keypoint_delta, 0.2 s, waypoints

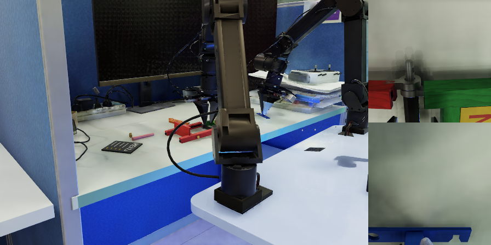R 303 242 1095, -24 97 -6, 24 -1 -97, 11. L 76 232 907, -4 100 7, 85 0 52, 22. Camera 267, 0 26 97, 100 0 0

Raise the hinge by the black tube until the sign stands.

R500500500502500490497500511 L497511502496500496504500501
